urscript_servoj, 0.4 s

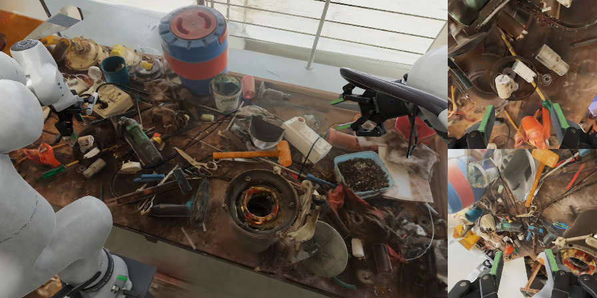R joints 23 -27 -17 -132 35 120 40, 469 -188 432, 20 63 -75, -64 -50 -58, 58. L joints 61 -2 -25 -138 -2 136 110, 396 628 168, 0 0 -100, -95 -31 0, 76. Camera -84 -62 975, 55 17 -81, 29 -96 0
servoj([0.4092, -0.4662, -0.3036, -2.3031, 0.6065, 2.0976, 0.6917]) # right
rq_move(92) # right
servoj([1.0571, -0.0408, -0.4441, -2.4054, -0.0268, 2.3677, 1.9230]) # left
rq_move(43) # left

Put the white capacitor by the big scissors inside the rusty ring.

halt
